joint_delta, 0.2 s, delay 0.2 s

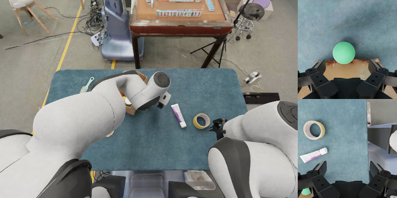R joints 0 -40 -1 -154 1 113 45, 323 -250 299, -4 2 -100, -100 2 4, 85. L joints -11 23 -14 -118 29 140 23, 559 37 110, 13 18 -97, -91 40 -5, 85. Camera 246 3 852, 40 4 -92, 9 -100 0

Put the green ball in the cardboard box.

L488529514516524514479500
